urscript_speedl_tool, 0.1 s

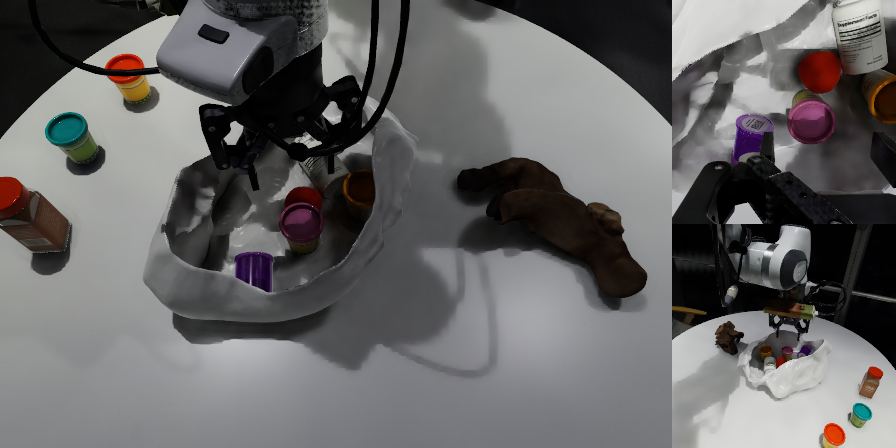R -45 434 282, 2 99 -11, 97 1 26, 70. Camera 563, 0 89 46, 100 0 0

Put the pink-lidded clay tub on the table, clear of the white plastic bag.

speedl(in_tool([0.006, -0.001, -0.001, 0.02, 0.04, 0.00]), a=5)
rq_move(40)
